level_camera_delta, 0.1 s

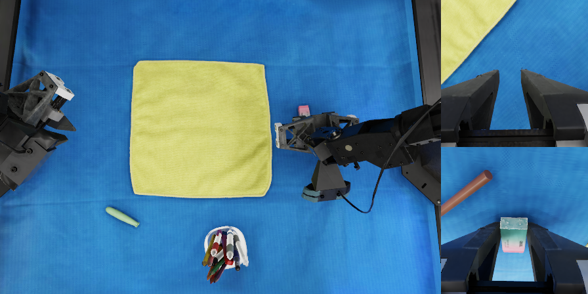R 191 778 224, -5 91 42, -99 0 -12, 20. L -245 623 164, 37 93 0, -67 27 -70, 17. Camera 791, 1 98 22, 100 -2 0

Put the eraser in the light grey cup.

R499494499500500500480 L500500500500500500501
